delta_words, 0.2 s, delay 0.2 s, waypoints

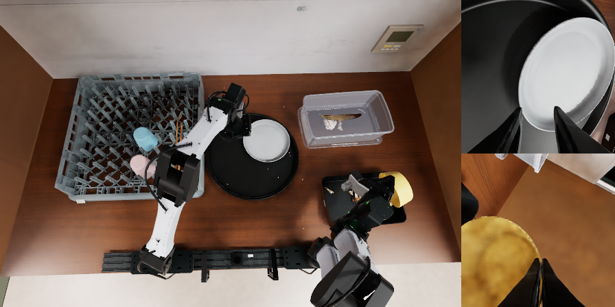R 500 745 202, 74 10 67, -22 -90 37, 4. L 57 843 404, 42 91 6, 91 -42 2, 31. Camera 919, 0 93 36, 100 0 0

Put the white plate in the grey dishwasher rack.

R right 2 up 9 cw 1 tipright 2 close 4 L up 1 away 1 tipaway 0 open 1
